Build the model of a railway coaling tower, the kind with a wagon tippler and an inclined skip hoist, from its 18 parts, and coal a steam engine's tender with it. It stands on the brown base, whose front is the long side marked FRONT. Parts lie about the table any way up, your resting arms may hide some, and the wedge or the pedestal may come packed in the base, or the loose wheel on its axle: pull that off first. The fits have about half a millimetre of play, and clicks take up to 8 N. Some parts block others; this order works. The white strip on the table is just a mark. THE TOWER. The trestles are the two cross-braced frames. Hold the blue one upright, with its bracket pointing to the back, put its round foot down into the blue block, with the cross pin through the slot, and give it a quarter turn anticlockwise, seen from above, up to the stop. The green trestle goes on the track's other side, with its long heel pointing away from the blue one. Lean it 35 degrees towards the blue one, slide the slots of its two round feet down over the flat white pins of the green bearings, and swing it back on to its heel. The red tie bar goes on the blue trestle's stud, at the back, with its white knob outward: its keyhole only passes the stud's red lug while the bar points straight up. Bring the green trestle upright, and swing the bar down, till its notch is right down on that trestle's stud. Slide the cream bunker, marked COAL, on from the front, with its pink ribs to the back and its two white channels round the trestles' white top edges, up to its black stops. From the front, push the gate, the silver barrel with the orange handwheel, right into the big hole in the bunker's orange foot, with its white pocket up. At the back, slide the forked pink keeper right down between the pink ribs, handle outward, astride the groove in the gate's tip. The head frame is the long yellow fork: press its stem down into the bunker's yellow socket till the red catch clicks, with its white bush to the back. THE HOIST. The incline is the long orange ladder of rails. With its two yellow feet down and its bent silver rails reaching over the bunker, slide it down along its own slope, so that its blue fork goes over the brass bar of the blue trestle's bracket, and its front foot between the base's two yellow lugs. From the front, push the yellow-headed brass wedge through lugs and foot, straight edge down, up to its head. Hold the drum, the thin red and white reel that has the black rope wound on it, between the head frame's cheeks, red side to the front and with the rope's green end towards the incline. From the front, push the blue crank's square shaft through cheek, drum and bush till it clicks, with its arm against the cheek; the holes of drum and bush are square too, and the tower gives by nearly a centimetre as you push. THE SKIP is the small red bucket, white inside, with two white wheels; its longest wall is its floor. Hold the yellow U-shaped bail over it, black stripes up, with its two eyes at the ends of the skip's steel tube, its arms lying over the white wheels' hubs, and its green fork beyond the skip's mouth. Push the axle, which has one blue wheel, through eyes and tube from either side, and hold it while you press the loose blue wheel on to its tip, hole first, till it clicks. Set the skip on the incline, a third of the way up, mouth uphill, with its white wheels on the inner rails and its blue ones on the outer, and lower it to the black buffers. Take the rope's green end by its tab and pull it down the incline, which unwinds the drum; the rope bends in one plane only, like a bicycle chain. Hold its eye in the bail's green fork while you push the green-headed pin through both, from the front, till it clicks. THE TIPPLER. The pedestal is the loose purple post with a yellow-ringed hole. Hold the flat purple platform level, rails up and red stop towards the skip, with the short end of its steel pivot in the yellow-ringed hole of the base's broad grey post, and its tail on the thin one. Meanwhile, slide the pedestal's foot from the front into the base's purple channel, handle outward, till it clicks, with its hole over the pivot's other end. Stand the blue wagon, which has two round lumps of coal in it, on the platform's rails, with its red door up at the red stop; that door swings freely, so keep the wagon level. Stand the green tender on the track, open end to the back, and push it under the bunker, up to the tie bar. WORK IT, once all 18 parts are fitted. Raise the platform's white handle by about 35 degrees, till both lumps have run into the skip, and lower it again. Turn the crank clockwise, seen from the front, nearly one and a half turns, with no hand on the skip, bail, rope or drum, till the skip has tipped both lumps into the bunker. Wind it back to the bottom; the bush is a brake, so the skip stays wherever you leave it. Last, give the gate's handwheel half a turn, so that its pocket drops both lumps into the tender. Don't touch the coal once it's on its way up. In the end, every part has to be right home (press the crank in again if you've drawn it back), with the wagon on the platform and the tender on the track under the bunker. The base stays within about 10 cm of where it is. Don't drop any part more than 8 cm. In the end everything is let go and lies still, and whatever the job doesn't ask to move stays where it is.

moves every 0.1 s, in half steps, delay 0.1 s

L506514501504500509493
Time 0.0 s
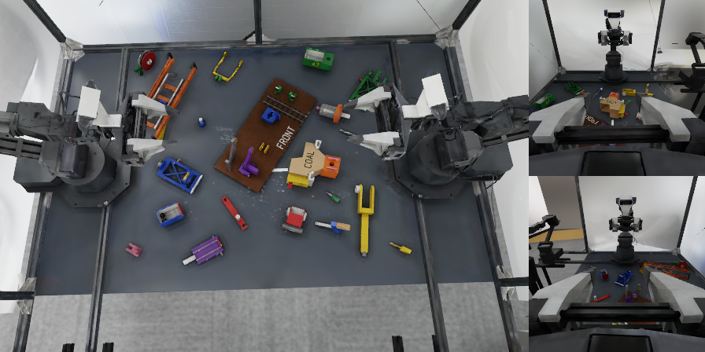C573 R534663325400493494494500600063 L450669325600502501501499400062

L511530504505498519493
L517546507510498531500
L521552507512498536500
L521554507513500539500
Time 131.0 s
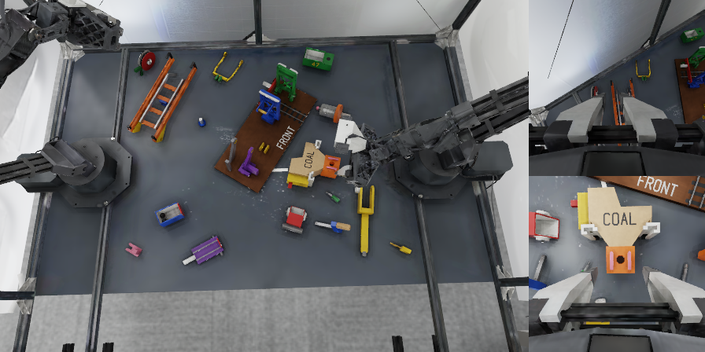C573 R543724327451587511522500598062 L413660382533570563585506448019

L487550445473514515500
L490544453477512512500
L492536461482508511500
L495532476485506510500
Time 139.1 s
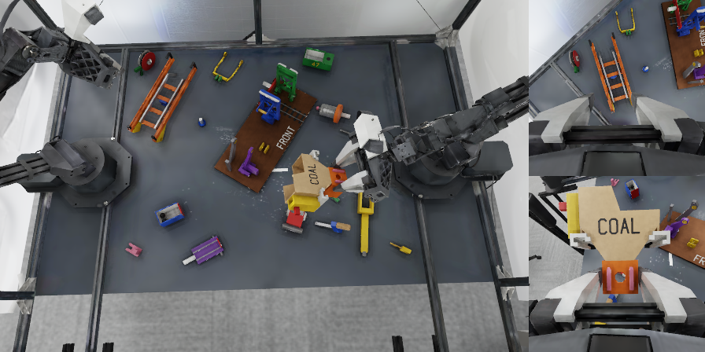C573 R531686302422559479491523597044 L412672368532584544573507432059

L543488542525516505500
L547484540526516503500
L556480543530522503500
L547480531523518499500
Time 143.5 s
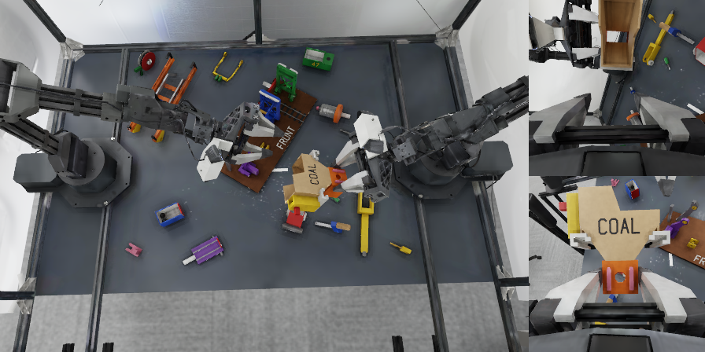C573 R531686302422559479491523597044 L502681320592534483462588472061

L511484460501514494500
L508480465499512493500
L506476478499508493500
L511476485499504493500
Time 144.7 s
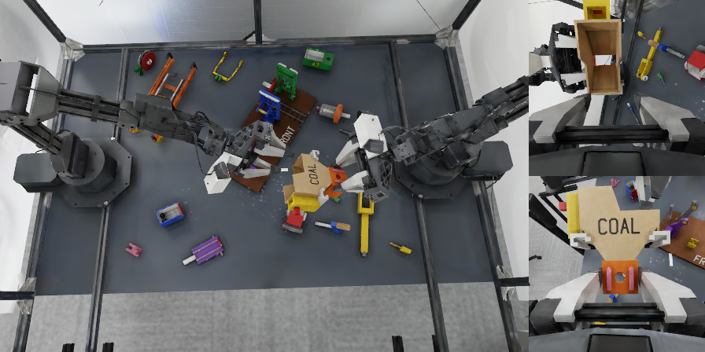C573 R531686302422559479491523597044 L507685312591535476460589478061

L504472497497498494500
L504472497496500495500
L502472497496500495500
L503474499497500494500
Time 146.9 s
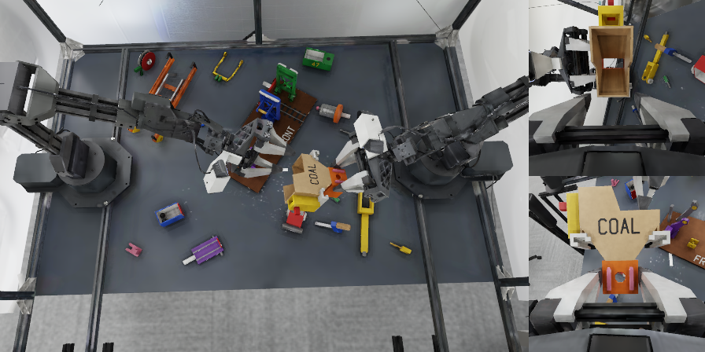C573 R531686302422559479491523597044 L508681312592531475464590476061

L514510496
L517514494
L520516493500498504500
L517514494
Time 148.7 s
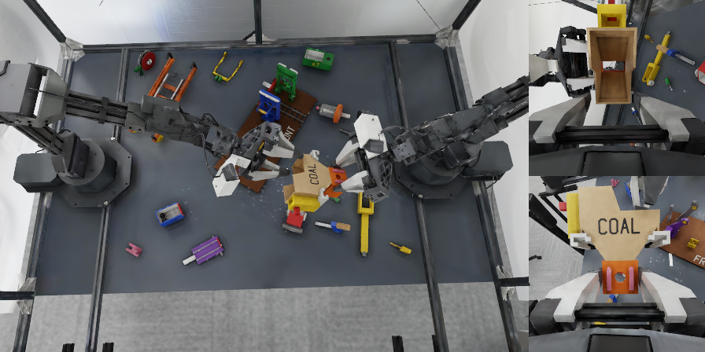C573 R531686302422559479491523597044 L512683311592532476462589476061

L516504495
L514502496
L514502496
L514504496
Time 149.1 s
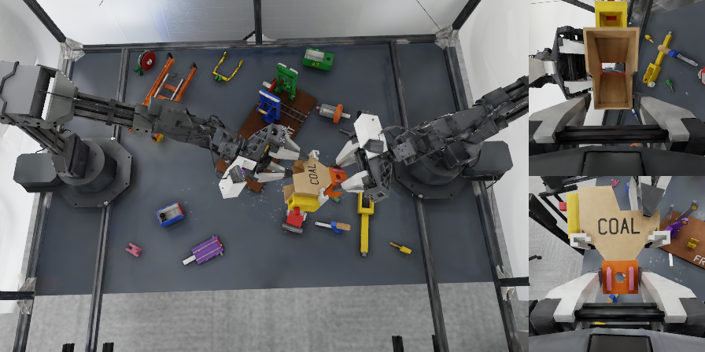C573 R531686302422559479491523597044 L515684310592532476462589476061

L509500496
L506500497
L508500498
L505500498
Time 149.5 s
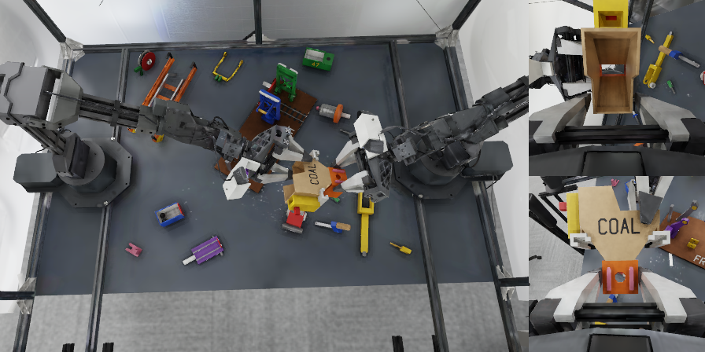C573 R531686302422559479491523597044 L517684309592532476462589476061

hold
hold
hold
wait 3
L500498500498500499460
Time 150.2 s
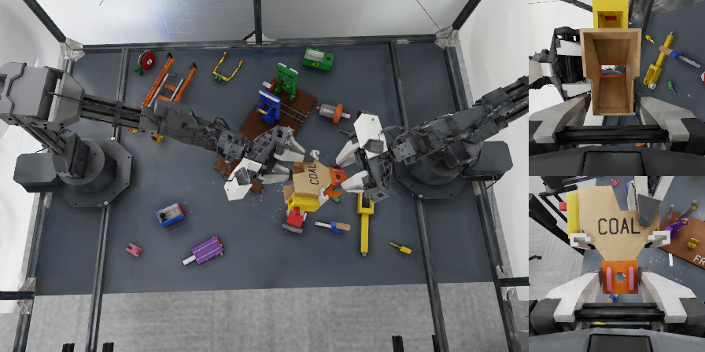C573 R531686302422559479491523597044 L517684309592532476462589476061

L499498502500500500460
L500498500500500500460
L502496501498500499460
L500500500500500500460
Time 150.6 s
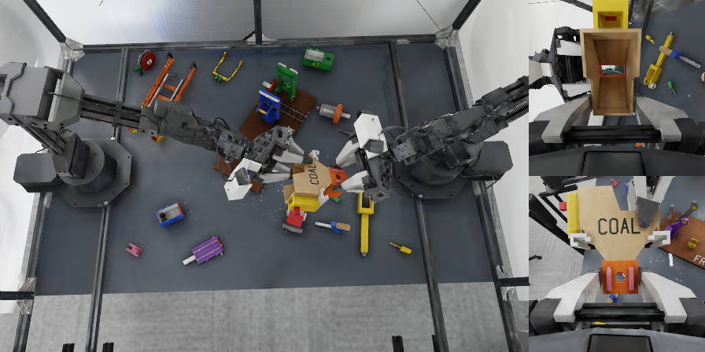C573 R531686302422559479491523597044 L517684309592532476462589476051

hold
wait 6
R500500500500500500514
R500500500500500500510
R500500500500500500508
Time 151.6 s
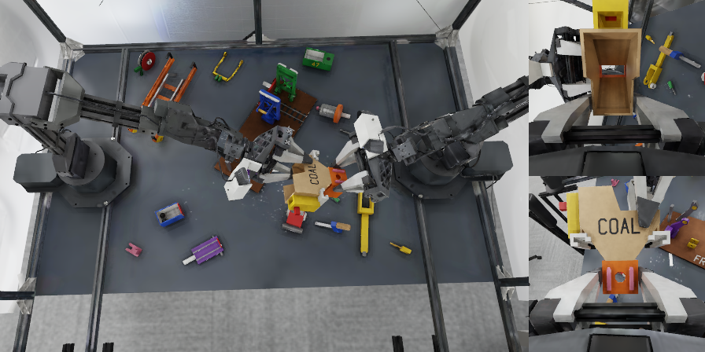C573 R531686302422559479491523597053 L517684309592532476462589476051

hold
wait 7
R512494502
R521484507
R540472511
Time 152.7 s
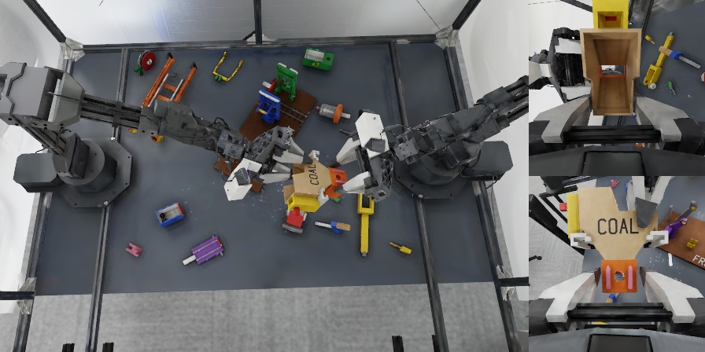C573 R532685303422559479491523597053 L517684309592532476462589476051

R551468515
R550472517511494488500
R543478522522492480500
R543484522526488473500
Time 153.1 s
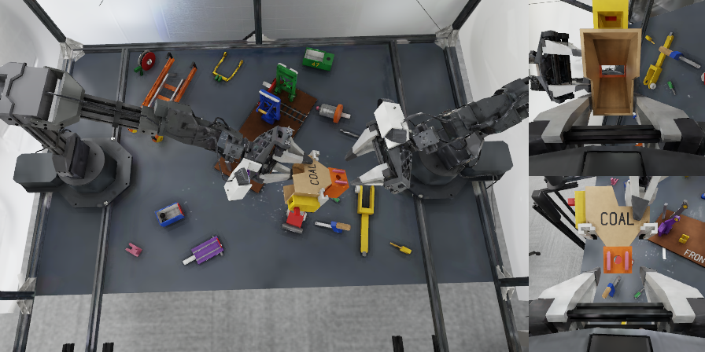C573 R541679306425564481489517598053 L517684309592532476462589476051

R545484518526484473500
R549484514522480473500 L508502511495494504490
R553484511520480472500 L514504517492486507490
R556482511517478473500 L521506528485476510490
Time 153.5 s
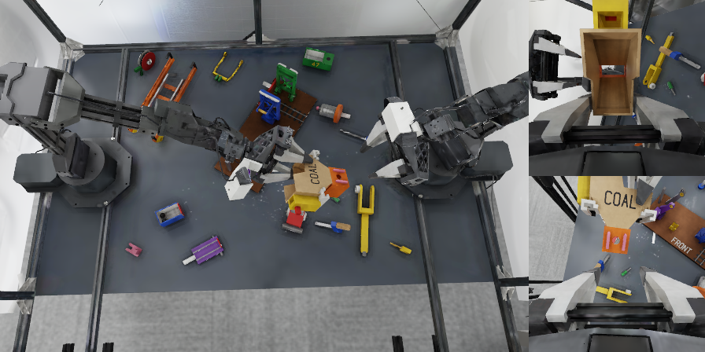C573 R549675309438577483478504597053 L518685310592533478462588472051

R558480507516476475500 L524508534481470514490
R552484506512478479500 L523508533478468515490
R544488504508480482500 L522510535478466515490
R525494500504490489500 L521510532478466515490
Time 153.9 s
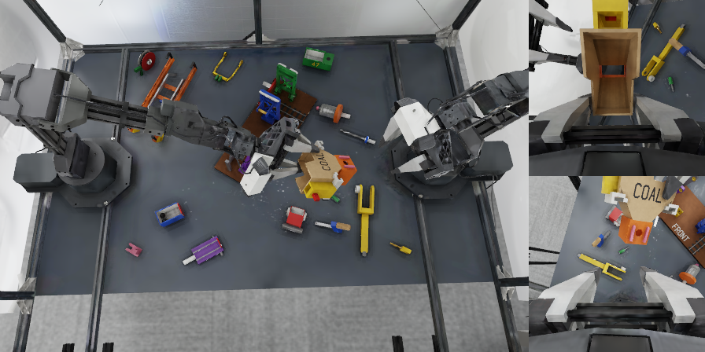C573 R559672310451585481463499593053 L522686317592539491461580454051

R511500501502498492500 L518510533477464512490
L515508531478464511490
R501504498 L513506530481466510490
R499504497 L511506529485468510490
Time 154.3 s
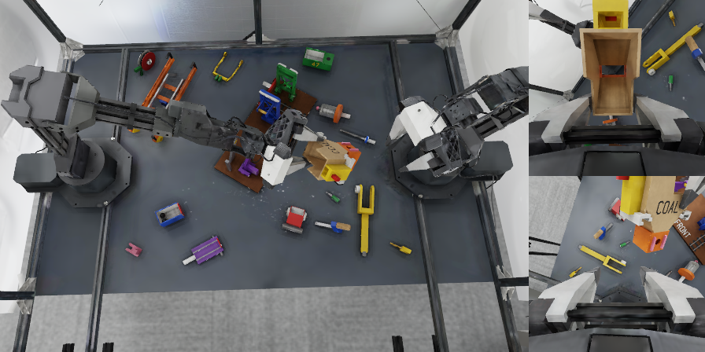C573 R560671310453586482463499593053 L524689322588546505468568434051

R498504499 L508506530482466511490
R498504499 L506506526481464510490
R498504499 L505504528480464507490
L502504524480464507490
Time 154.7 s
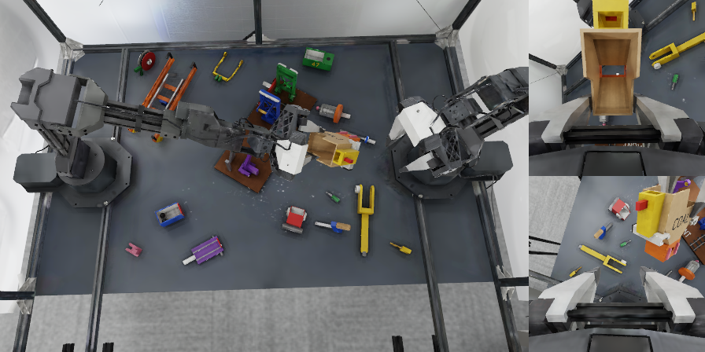C573 R560671310454587482462499593053 L525691327583553518481556420051

L500504525482464508490
L498504524483464506490
L498504524483466506490
L498502524484464505490
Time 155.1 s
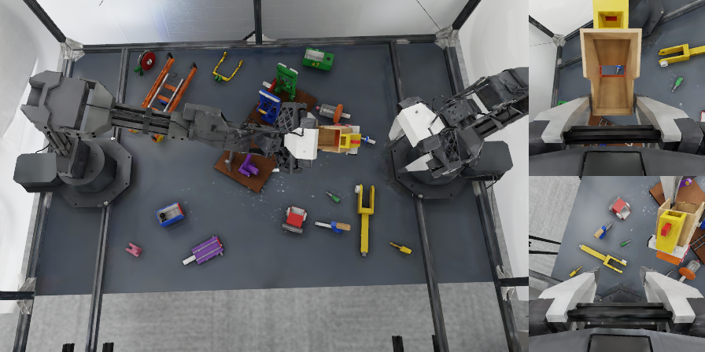C573 R560671310454587482462500593053 L525693331575560528498544410051

L496502528484464505490
L499502531484464505490
L500502532484464505490
L501504539484462505490
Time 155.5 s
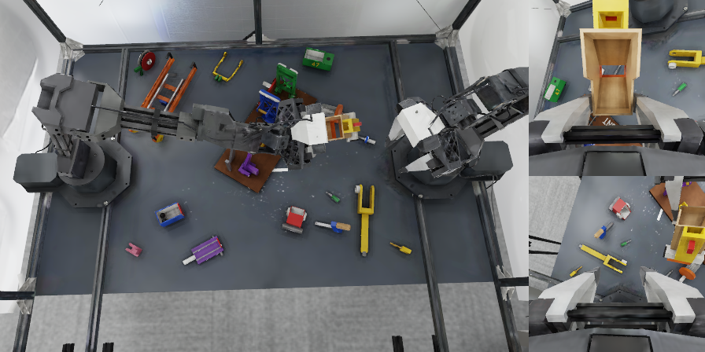C573 R560671310454587482462500593053 L525694335567566536516534407051

L502502545484462505490
L502504554483460506490
L501504560483460506490
L500506562482462508490
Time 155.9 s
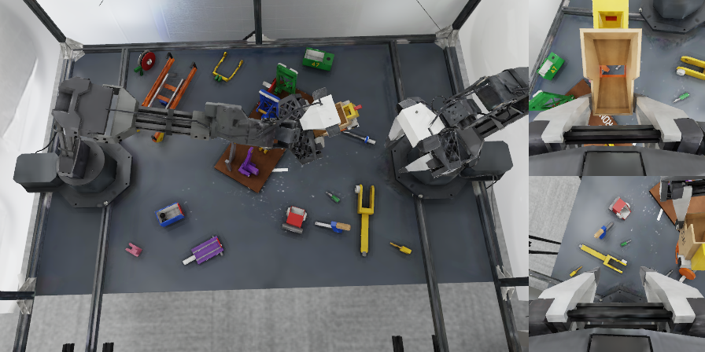C573 R560671310454587482462500593053 L525697341553574541538522410051

L500506557482462508490
L498508554482462508490
L496508553482464508490
L494508547480466507490
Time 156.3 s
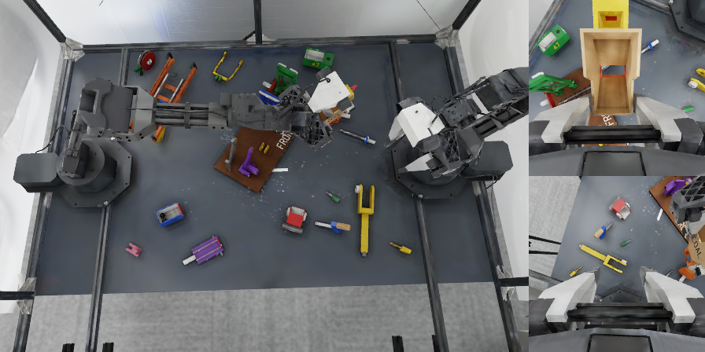C573 R560671310454587482463500593053 L525701348539582541557513419051

L492508546479464509490
L489510544477464508490
L486510542476466510490
L483510539476468510490
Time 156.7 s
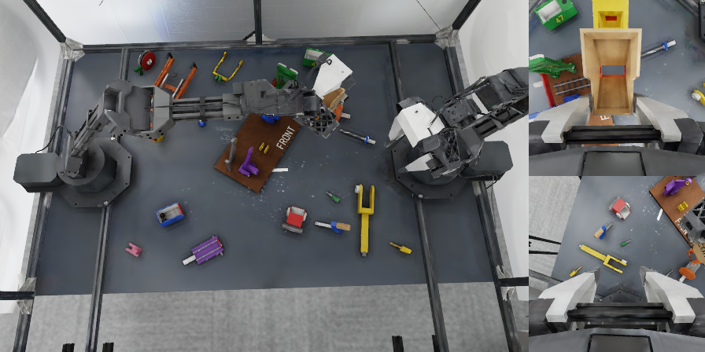C573 R560671310454587482463500593053 L524704353526590534572505431051

L483508539475468511490
L478504536479474509490
L473502533483480509490
L474498529487484507490
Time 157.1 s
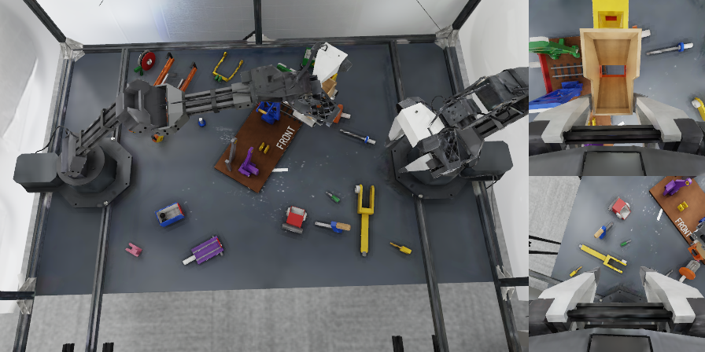C573 R560671310454587482463500593053 L521708356516596524583500444051

L481496522494490503490
L484492521
L482490520
L478484520
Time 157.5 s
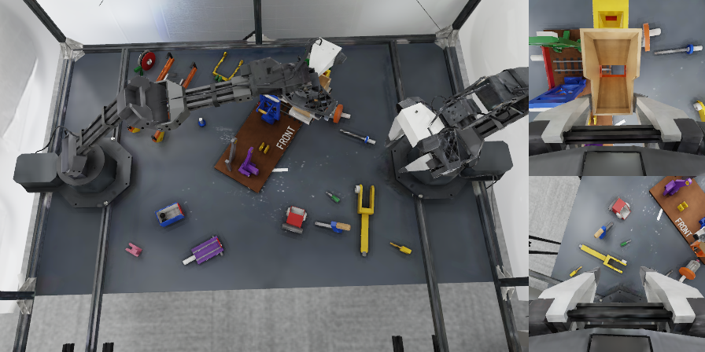C573 R560671310454587482463500593053 L519711358512597520585500447051

L477470521
L476464526
L480466523
L485468519
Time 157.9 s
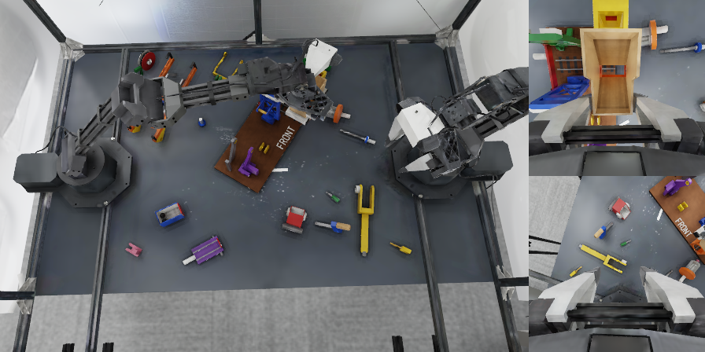C573 R560671310454587482463500593053 L517711359512597520585500447051

L488470516
L489468515
L490470513
L490468513
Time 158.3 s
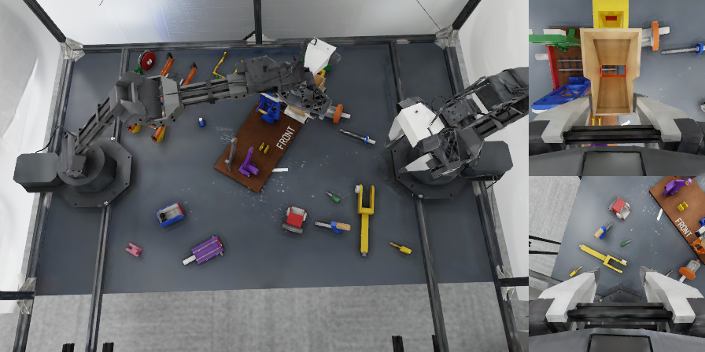C573 R560671310454587482463500593053 L517710360513597520585500447051

L492474514
L494486510
L494496506
hold
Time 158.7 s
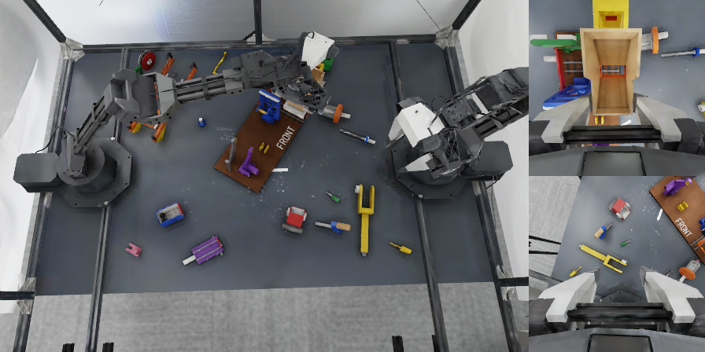C573 R560671310454587482463500593053 L516707361514597521585500448051

hold
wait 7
R491506509507504495500
R483512518515508490500
R470516529522516485500
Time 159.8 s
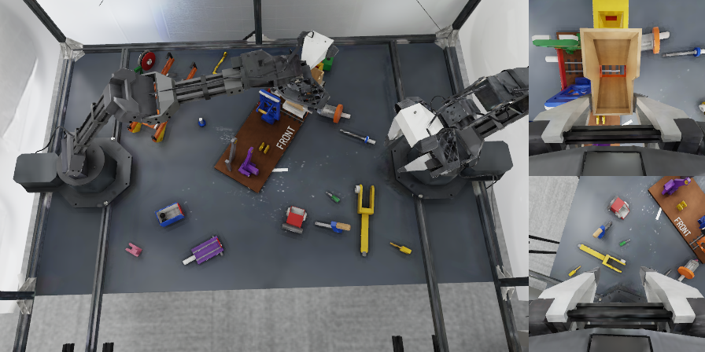C573 R559672311455588484463498593053 L515707362513597522585500448051

R463520537529522482500
R458520543533524482500
R458518543535524483500
R458514543536524486500
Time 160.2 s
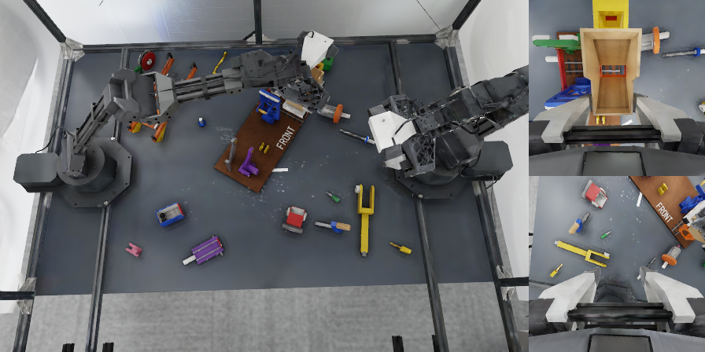C573 R552676317466594508474483595053 L515707362513597522585500448051

R458512543537524487500
R458510543537524487500
R457508540538524489500
R458504538539524492500
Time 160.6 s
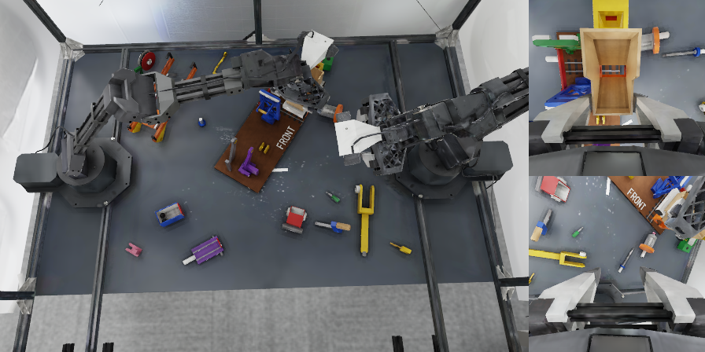C573 R544679325478592533485464592053 L515707362513597522585500448051

R459502537541522493500
R458500534541520496500
R457496531543520497500
R455494527544518499500
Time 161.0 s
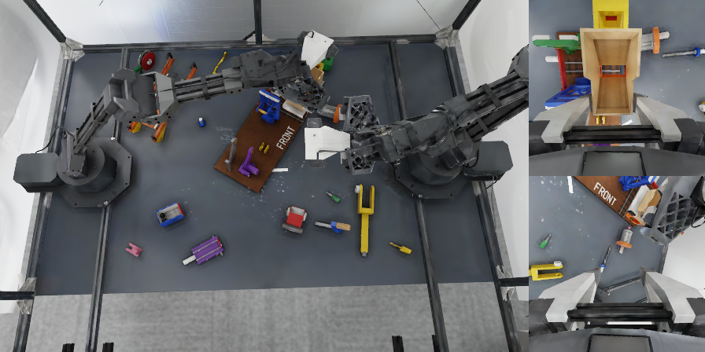C573 R537680330487583554493445583053 L515707362513597522585500448051

R456492526543518501500
R455492519544516504500
R454490516545514505500
R455488511546512508500
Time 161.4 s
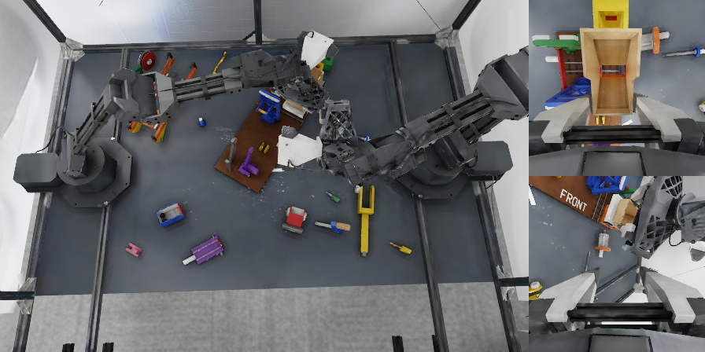C573 R528681335496564576500424564053 L515707362513597522585500448051

R454488509545510509500
R452488503546510512500
R454490500548508513500
R453494494547506515500
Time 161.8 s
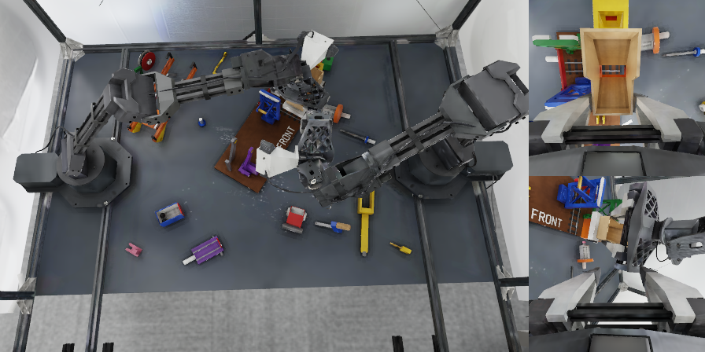C573 R519682336500541591505409541053 L515707362513597522585500448051

R452500487548504517500
R452508483547500519500
R453518478547498519500
R469536482533496514500
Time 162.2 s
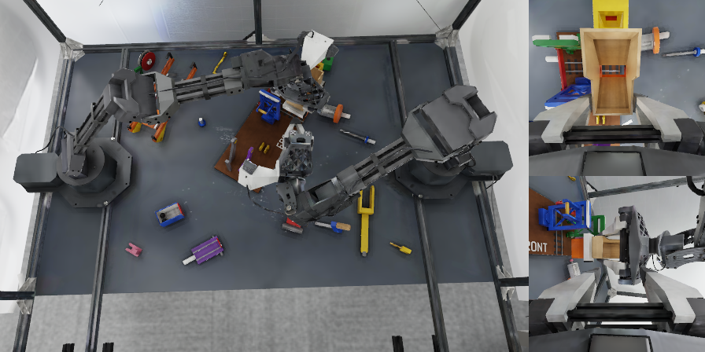C573 R509687334499515599512402515053 L515707362513597522585500448051

R484544487521496512500
R492540489512496511500
R496532491509498509500
R499516493507498508500
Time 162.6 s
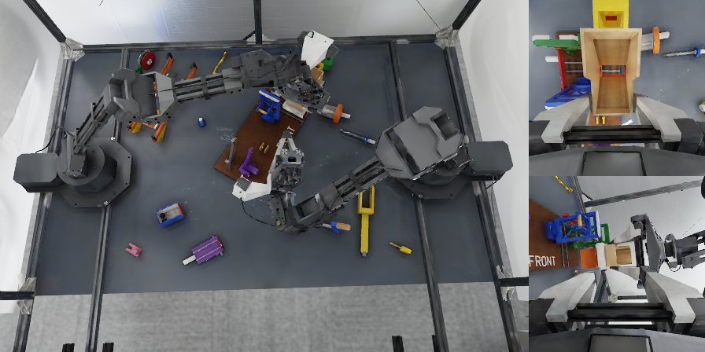C573 R507698333498506600514401507053 L515707362513597522585500448051

R503508495505498507500
R503506495502498508500
R505506496501498507500
R505502496502498505500
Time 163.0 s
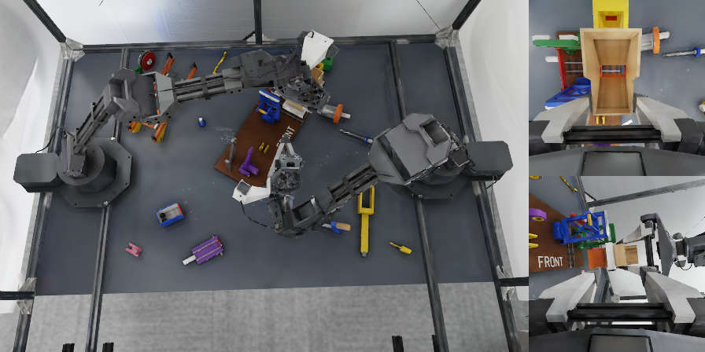C573 R506703333498506600515401506053 L515707362513597522585500448051

R507500495503498506500
R507500495503498506500
R508500498502498505500
R506500497502498505500
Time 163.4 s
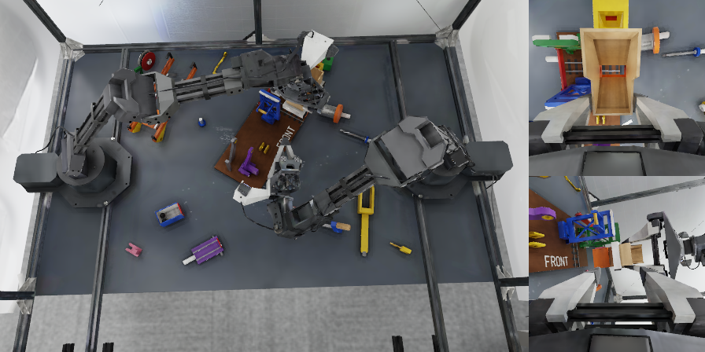C573 R506706333498506600515401506053 L515707361513597522585500448051

R507492495503498506500
R509488496503498506500
R506484497503498506500
R506482497
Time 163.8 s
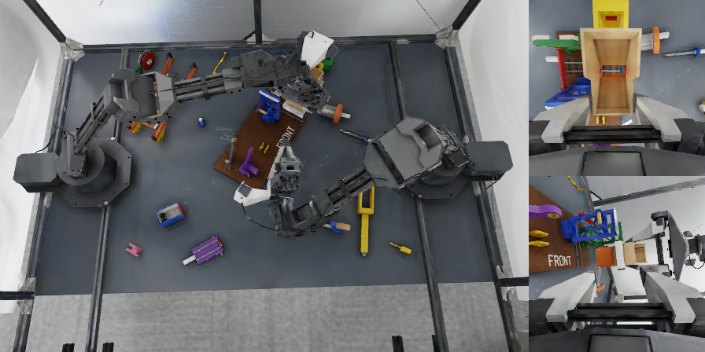C573 R507707333498506600516401506053 L515707362513597522585500448051

R507482495
R506482497503498504500
R505482496
R502484497
